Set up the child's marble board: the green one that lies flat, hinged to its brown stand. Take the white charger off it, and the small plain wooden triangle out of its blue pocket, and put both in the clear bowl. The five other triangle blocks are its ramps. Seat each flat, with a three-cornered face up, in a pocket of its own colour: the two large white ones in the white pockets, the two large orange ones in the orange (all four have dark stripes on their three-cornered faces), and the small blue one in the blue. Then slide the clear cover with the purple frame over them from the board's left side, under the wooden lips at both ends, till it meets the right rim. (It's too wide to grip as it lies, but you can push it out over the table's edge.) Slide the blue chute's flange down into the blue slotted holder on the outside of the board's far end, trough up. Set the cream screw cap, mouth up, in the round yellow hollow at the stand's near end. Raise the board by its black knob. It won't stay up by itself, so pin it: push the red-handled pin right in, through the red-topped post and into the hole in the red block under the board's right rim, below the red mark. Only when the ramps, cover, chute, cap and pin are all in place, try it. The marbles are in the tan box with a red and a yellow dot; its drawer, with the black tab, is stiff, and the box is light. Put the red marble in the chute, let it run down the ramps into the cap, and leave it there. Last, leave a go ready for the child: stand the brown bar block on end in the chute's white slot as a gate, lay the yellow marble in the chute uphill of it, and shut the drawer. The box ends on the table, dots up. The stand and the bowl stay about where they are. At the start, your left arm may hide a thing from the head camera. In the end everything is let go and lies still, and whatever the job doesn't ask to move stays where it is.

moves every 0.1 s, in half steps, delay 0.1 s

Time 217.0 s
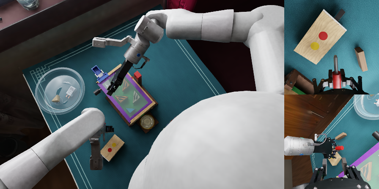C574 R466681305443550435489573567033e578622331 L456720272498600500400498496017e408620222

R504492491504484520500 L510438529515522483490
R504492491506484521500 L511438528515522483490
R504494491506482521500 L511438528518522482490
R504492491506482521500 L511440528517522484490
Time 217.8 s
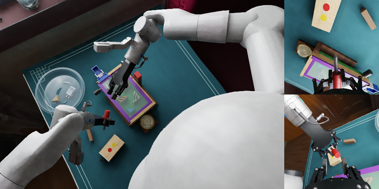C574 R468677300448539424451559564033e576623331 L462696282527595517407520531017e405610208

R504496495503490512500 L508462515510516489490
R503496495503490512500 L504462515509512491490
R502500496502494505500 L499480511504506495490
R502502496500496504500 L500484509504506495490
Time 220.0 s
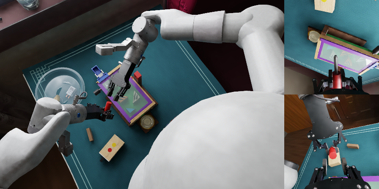C574 R470676298452533419434547559033e573623331 L466684287542588521418527551017e405600208

R493508474494500504500
R493506479
R491506482
R494506481
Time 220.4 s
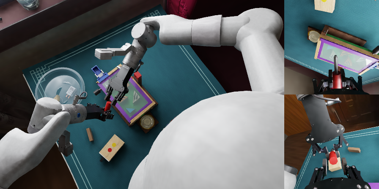C574 R467677294451531419434547558033e572625330 L466684287542588521418527551017e405600208

R494506481
R494506484
R494504484
R494504484
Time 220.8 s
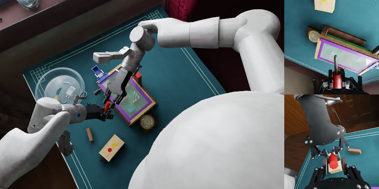C574 R466678291451530419434547558033e571626330 L466684287542588521418527551017e405600208

R495504487
R499502493498500499477
R502502496498500499477
R502502496498500499485
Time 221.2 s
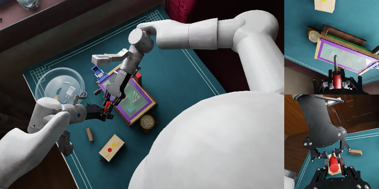C574 R465679290451530418434548558022e570627330 L465684287542588521418527551017e405600208

R501502498500500500491
R501502498500500500491
R501502498500500500491
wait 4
L500498500501500498514
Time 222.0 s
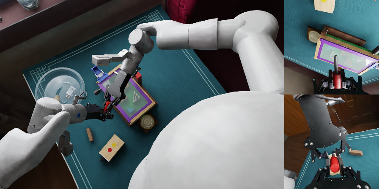C574 R465679289451530418434548558019e570627330 L465684287542588521418527551017e405600208

L500498500501500498511
L500500500500498500508
hold
hold
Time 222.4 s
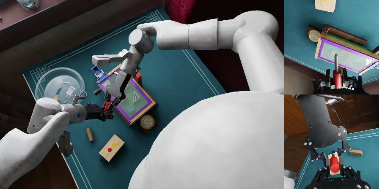C574 R465679289451530418434548558019e571627330 L466683287543588521418528550027e405600207

hold
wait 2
L489480495
L480460490
L473460500497490496507
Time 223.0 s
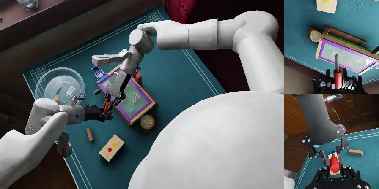C574 R465679289451530418434548558019e571627330 L465681286543588520418528550027e405600206

L474472503493482492507
R529494494490508493490 L478496509492476489500
R557488488480514486490 L484512514490472488500e500490504
R550496493484510488490 L491514509491482491500e500486509
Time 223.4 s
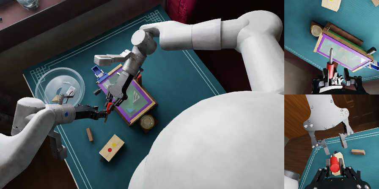C574 R469678288449528419437553557019e574627330 L461677287546586522414537536034e405599202

R538500499487510491490 L487514509490482493500
R538498499485512490490 L489518513488472488500
R542502505483512489490 L488524512486470487500
R541504507483510489490 L488526510486470484500
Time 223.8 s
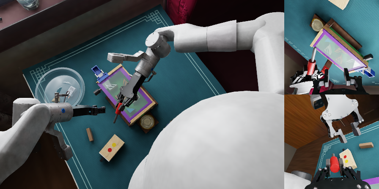C574 R477677288444522420446564555019e585626329 L459680289549584523413546518034e405598204

R539506510484510488490 L488526512486470484500
R536506513484512488490 L487526509485470486500
R533508518483512489490 L488526510485470486500e501498512
R532512520481512489490 L488526512485470486500e500498513
